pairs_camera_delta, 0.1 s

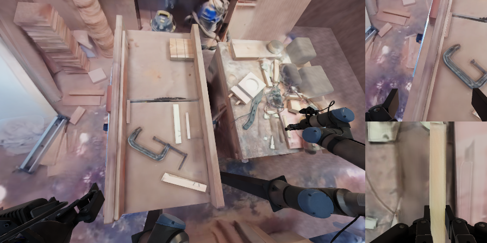R 732 53 943, -15 28 95, 99 4 14, 19. L -267 179 343, -28 -19 94, 94 -27 22, 88. Camera 839, 14 -27 -95

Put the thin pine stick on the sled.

R: position x=-4 y=-1 z=-2 grip=-19
